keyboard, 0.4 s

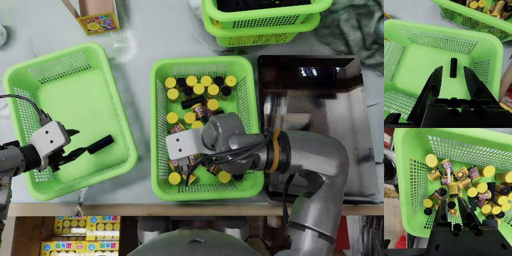R 31 598 79, -16 99 -5, -22 1 98, 20. L -250 591 94, 51 76 41, 55 7 -83, 39. Camera 708, 1 98 21, 100 -1 0

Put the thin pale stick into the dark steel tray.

R> a8 f2 s4 x1 L> x1
